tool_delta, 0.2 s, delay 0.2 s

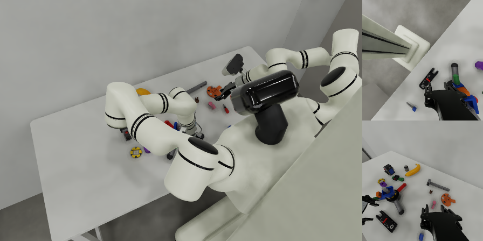R 173 883 729, -46 84 29, 53 -1 85, 45. L 48 940 510, 15 99 6, -92 12 39, 47. Camera 1035, 0 83 56, 100 0 0

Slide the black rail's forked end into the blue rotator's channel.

R500500500500500500501 L494486513498501535501
